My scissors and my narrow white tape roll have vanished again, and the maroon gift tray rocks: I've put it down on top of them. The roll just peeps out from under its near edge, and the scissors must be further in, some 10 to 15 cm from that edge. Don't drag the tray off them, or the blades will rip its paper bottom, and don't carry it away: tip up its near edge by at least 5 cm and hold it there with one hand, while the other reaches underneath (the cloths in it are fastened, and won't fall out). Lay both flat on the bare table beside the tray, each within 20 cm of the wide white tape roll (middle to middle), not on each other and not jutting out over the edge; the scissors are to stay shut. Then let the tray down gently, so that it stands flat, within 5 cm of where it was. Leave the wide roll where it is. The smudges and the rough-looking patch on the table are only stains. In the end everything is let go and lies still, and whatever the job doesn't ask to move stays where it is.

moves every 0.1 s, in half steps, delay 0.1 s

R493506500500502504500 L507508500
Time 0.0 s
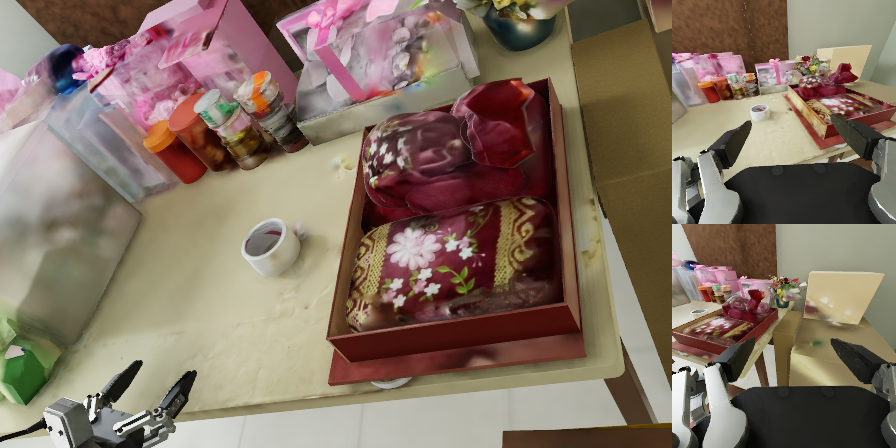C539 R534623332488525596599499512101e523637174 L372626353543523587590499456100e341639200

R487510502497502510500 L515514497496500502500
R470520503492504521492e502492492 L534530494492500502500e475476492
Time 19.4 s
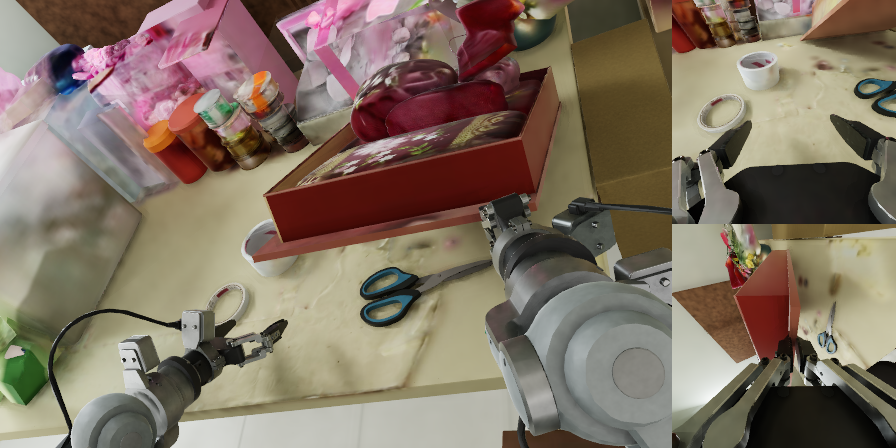C539 R475627365470543585487587452009e521656239 L375670393530556577593499464100e305605259

L563500456500508500500
L567502458500508500500
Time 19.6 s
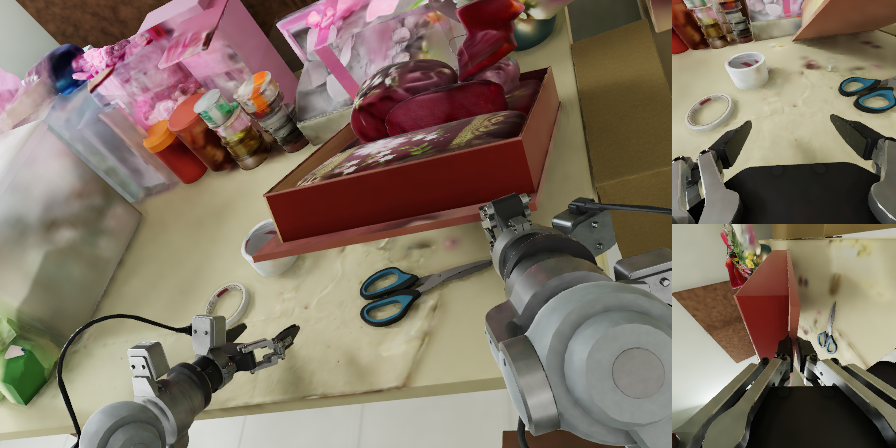C539 R475627365470543585487587452009e521656239 L381669388531556577593499462100e305605258

L566504460500506500500
L568504459498508499500
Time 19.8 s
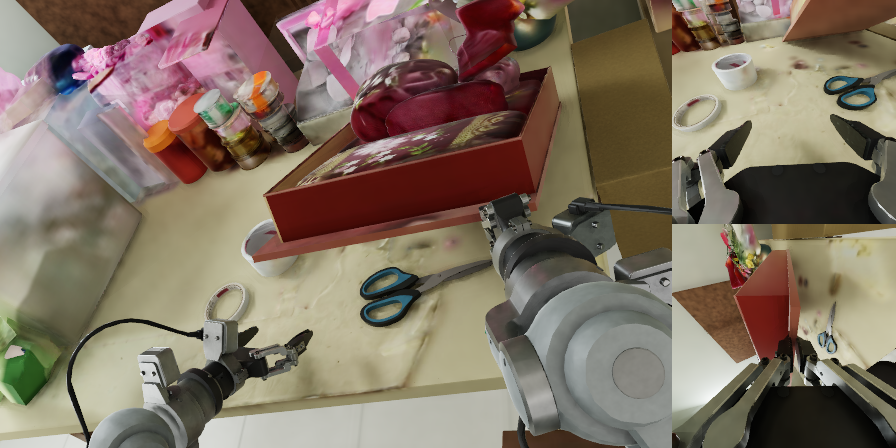C539 R475627365470543585487587452009e521656239 L387669384533556576592500460100e305607258

L570504465498508499500
L570502472500508500500e520544502
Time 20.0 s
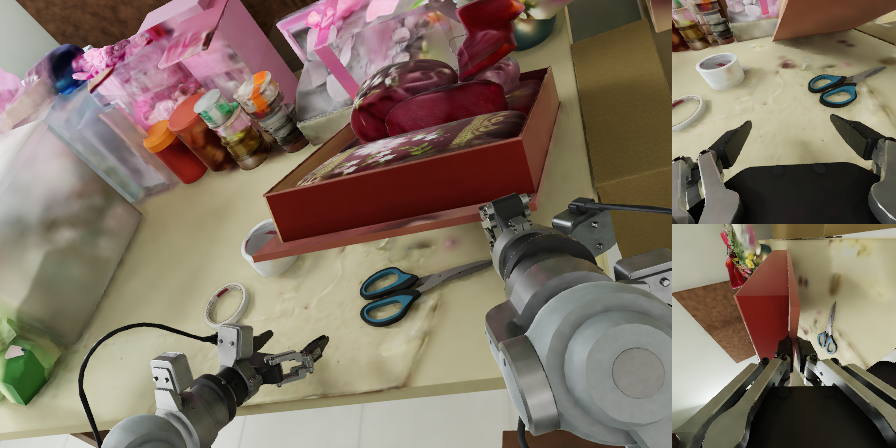C539 R475627365470543585487587452009e521656239 L394670380535557575591499458100e306609258

L573500475501508498500e523546504
L540500487
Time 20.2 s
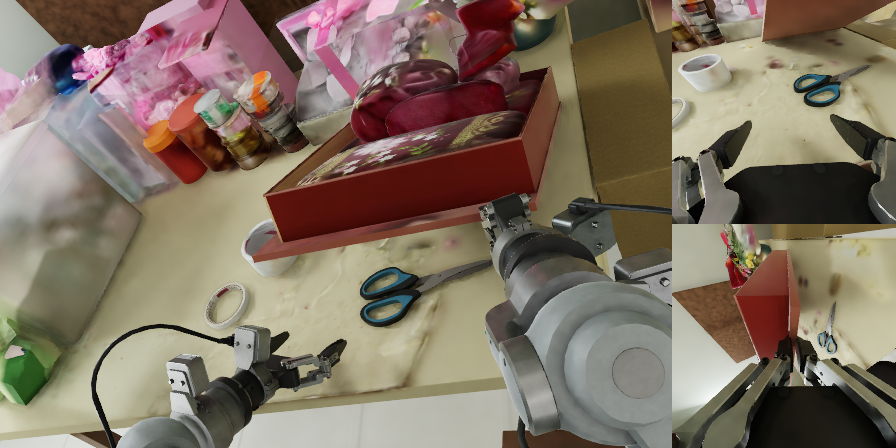C539 R475627365470543585487587452009e521656239 L401670378537557574589499455100e308613259

L536504498500502500500
L538504506502504501500
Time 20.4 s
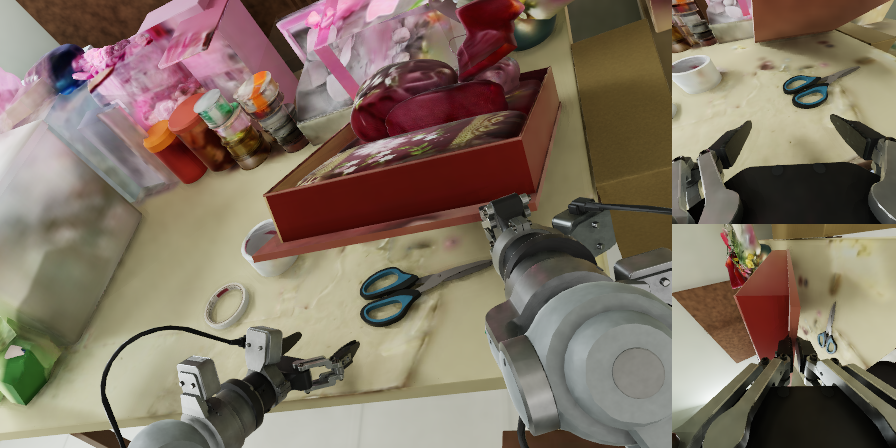C539 R475627365470543585487587452009e521656239 L405671376539556573589499454100e310616259

L544504505
L529506506499502502500
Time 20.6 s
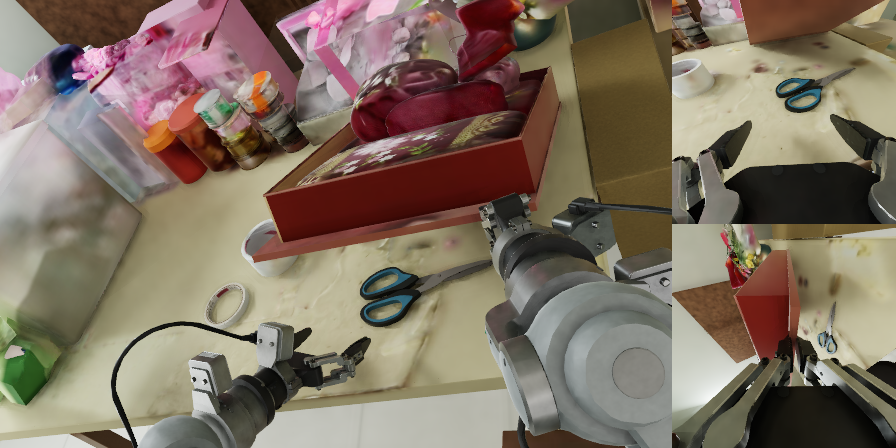C539 R475627365470543585487587452009e521656239 L410671377540556573588499453100e312619261

L525504505e509504524
L517500507500502500500e504496521
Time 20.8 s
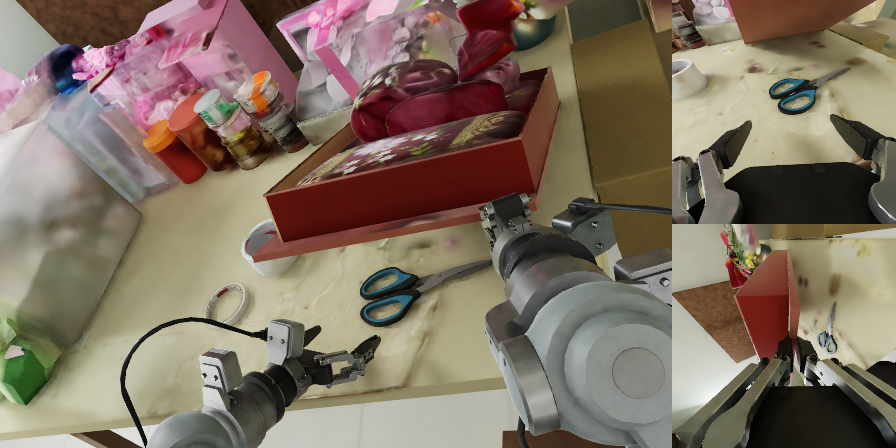C539 R475627365470543585487587452009e521656239 L413671377540557572588499452100e314621262

L515502506
L512502507
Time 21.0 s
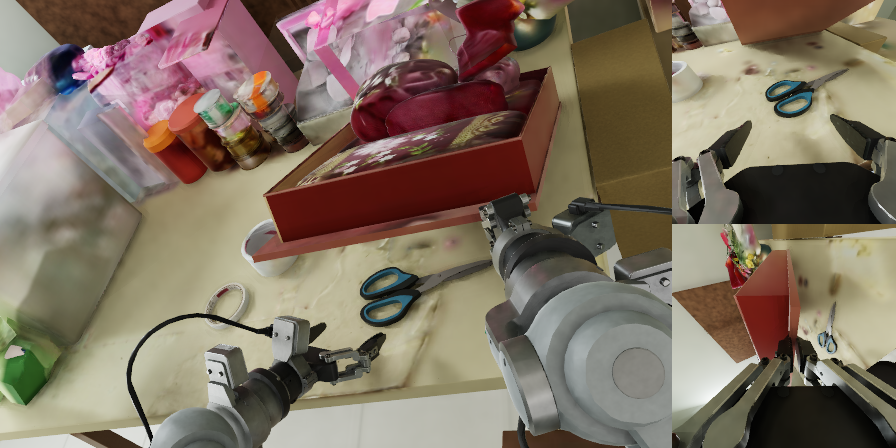C539 R475627365470543585487587452009e521656239 L415671377541556572587499451100e314621264

L513504505
L510502506e503494515
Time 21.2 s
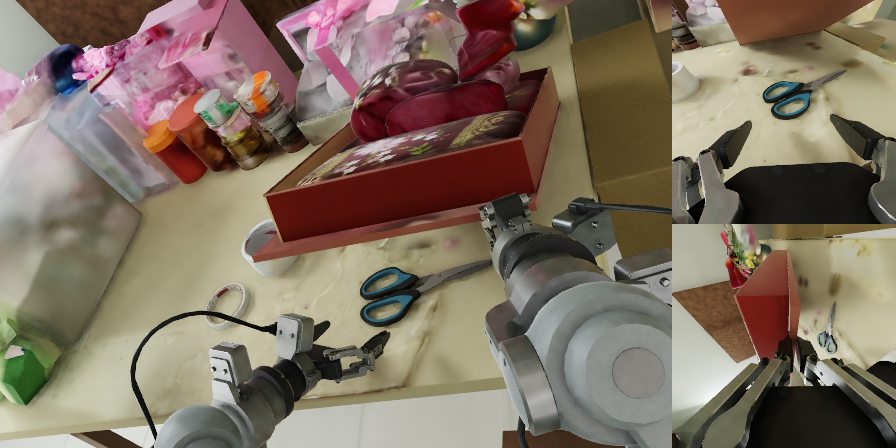C539 R475627365470543585487587452009e521656239 L416671377541556571587498451100e315622265

L510504506502502501500e500490519
L504502505
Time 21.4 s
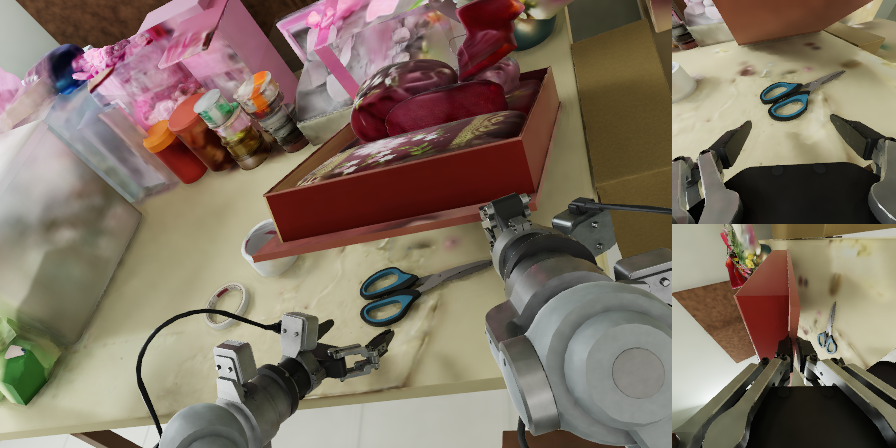C539 R475627365470543585487587452009e521656239 L418672378542556571587498450100e315622266

L498502503
L498500503
